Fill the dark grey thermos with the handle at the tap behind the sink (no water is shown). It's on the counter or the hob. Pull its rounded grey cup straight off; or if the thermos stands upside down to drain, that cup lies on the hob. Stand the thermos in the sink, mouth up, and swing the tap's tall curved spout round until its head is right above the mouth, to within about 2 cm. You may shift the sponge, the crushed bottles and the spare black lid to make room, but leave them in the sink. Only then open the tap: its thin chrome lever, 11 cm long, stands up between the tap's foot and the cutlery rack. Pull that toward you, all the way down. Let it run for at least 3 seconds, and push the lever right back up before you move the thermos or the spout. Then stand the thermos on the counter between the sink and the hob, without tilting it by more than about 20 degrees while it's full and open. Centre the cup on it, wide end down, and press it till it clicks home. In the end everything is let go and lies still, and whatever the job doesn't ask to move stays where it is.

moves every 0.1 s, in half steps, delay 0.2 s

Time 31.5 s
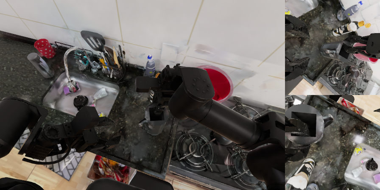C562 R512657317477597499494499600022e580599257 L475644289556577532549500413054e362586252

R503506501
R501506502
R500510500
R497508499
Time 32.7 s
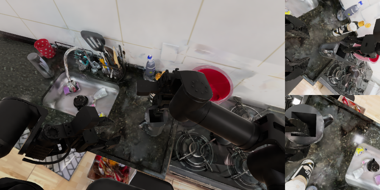C562 R512662317476597499494499600022e581600257 L475644289556577532549500413054e362586252

R499506498
R499506498
R499506498
R499506498
R499504498
R499504498
R499506498
R499506498
R499504498
R499504498
R499504498
R499504498500500500539
R499504498500500500539
R499504498500500500534
R500500500500500500517
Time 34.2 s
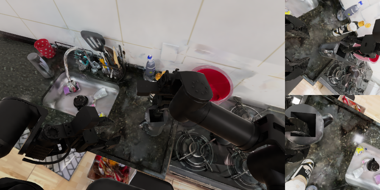C562 R512663317476597500494499600043e581601256 L475644289556577532549500413054e362586252

R500498500500500500505
hold
hold
hold
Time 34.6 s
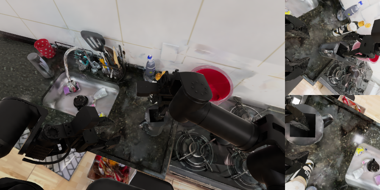C562 R512663317476597500494499600059e581601256 L475644289556577532549500413054e362586252

hold
R500488500
R500476500
R499468503
R500476504
R499476503
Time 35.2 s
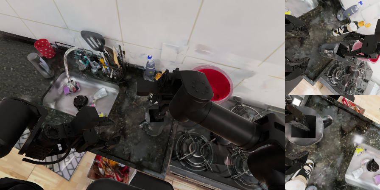C562 R512660317476597499494499600059e581599257 L475644289556577532549500413054e362586252

R500472500
R499468503
R499468503
R499468503
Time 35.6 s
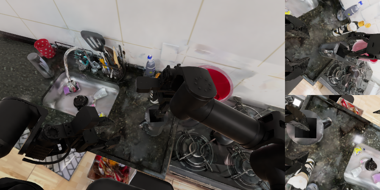C562 R512655317476597499494499600059e581596258 L475644289556577532549500413054e362586252

R499468503e504468505
R498470501e504466505
R504480505
R502492504
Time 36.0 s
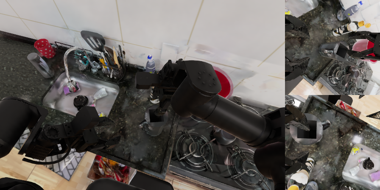C562 R512649317476597499494499600059e582592258 L475644289556577532549500413054e362586252

hold
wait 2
R507500501499502503500e506504495
R529494507497504512500e528512479
R566484514497510523500e555520456
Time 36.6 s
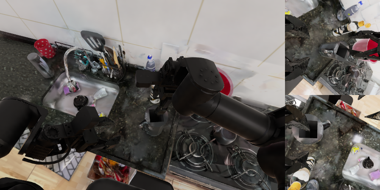C562 R512648317476597500494499600059e583591258 L475644289556577532549500413054e362586252

R608476519499516531500e577526428
R644466518503520536500e591528404
R680458511508526536500e594522383
R708446498515528533500e589512366
